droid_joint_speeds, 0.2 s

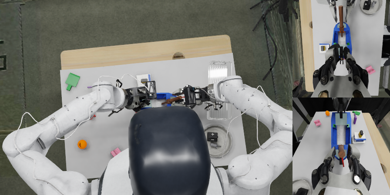R joints -40 -41 -2 -71 -72 -38 -38, 321 -112 125, -2 93 -37, 100 2 0, 36. L joints 42 -52 -15 -100 48 -29 -37, 319 8 176, 1 -63 -78, -100 -3 1, 11. Camera 93 29 1625, 16 -1 -99, -9 -100 0

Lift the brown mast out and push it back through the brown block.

[0.01, 0.03, 0.00, -0.02, -0.01, -0.01, -0.01, 0.70, 0.00, 0.00, 0.00, 0.00, 0.00, 0.00, 0.00, 1.00]
